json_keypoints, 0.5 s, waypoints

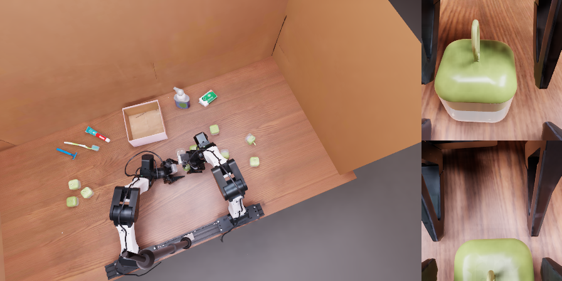R 324 -117 39, 5 63 -77, 99 -13 -5, 65. L 326 -75 13, -11 -91 -41, -99 12 1, 69. Camera 3 -113 1429, 28 -11 -95, -37 -93 0
{"right": {"points": [318.0, -192.8, 131.7, 282.2, -111.5, 40.6, 365.9, -122.9, 36.8]}, "left": {"points": [339.2, 34.0, 61.8, 281.4, -69.4, 13.2, 370.2, -79.8, 11.9]}}

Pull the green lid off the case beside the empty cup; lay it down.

{"right": {"points": [317.6, -190.7, 136.8, 282.5, -109.4, 45.3, 366.9, -120.3, 42.9]}, "left": {"points": [341.0, 18.7, 60.0, 283.2, -84.6, 11.0, 372.2, -94.9, 9.6]}}
